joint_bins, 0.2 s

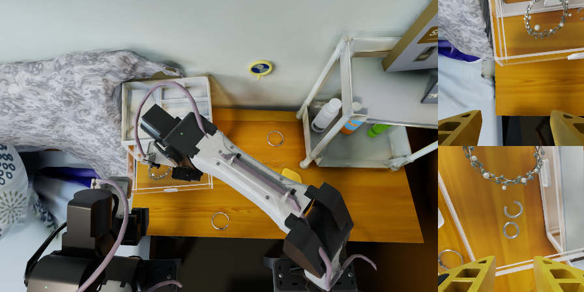R joints 51 114 101 -70 1 -31, 262 85 135, 9 9 -99, 99 -14 8, 29. L joints -7 34 45 -72 -2 -4, 145 220 171, 49 -1 -87, -4 -100 -1, 53. Camera 68 13 807, 34 0 -94, -1 -100 0

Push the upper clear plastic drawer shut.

122 117 141 132 137 171 79 16 141 109 142 71 39 146
